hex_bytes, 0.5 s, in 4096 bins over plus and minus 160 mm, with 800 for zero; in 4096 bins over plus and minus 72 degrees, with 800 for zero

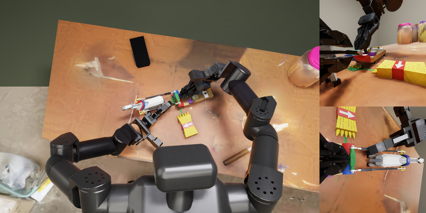R 128 1249 487, -61 77 -21, -32 0 95, 8. L 58 1241 433, 71 21 68, -21 97 -8, 24. Camera 1315, 1 95 32, 100 -1 0

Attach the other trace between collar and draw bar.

800800800800800800FFF91A7CE6B6800800800C2E
